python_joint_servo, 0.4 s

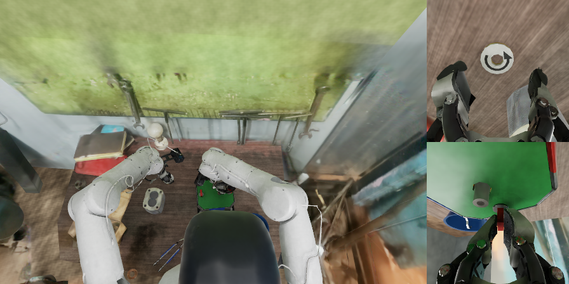R joints 23 -97 -48 -61 31 -15 76, 437 -67 125, -11 -28 -95, 93 -36 0, 8. L joints -17 -67 56 -65 -16 -24 -31, 525 224 59, 12 -17 -98, -82 -58 0, 73. Camera 78 20 1211, 49 -1 -87, 1 -100 2
right.servo_j([0.397, -1.693, -0.836, -1.071, 0.537, -0.258, 1.332])
right.gripper.move(0.008)
left.servo_j([-0.303, -1.178, 0.973, -1.135, -0.274, -0.419, -0.548])
left.gripper.move(0.073)

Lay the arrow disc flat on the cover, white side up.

right.servo_j([0.367, -1.706, -0.872, -0.959, 0.704, -0.082, 1.381])
right.gripper.move(0.000)
left.gripper.move(0.074)
